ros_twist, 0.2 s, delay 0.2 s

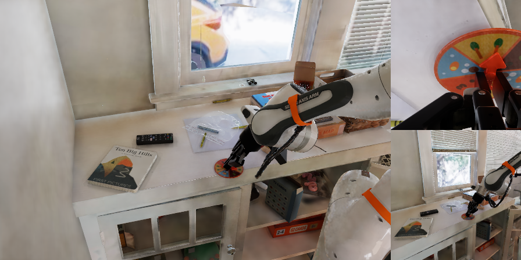R 413 -13 17, 39 32 -86, -63 78 0, 12. Camera -165 555 714, 66 -49 -57, -60 -80 0

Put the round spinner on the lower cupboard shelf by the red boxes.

twist: {linear: {x: -0.071, y: -0.094, z: 0.075}, angular: {x: 0.00, y: 0.02, z: -0.01}}
gripper: {position: 0.000}
